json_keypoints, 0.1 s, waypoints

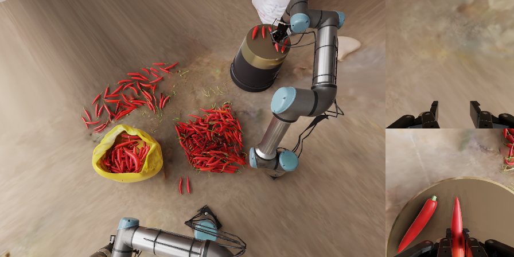R 569 -684 371, 0 0 -100, 46 89 0, 17. L 220 689 217, 0 0 -100, -76 65 0, 49. Camera 200 232 1328, 24 -19 -95, -61 -79 0
{"right": {"points": [568.2, -684.4, 491.4, 560.0, -700.6, 371.4, 577.0, -668.0, 371.4]}, "left": {"points": [219.5, 688.9, 336.8, 193.4, 711.5, 216.7, 246.4, 666.7, 216.8]}}

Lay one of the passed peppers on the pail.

{"right": {"points": [568.0, -684.1, 469.1, 559.9, -700.8, 349.1, 577.1, -667.9, 349.1]}, "left": {"points": [219.4, 690.2, 336.5, 193.5, 712.7, 216.4, 246.2, 667.3, 216.6]}}
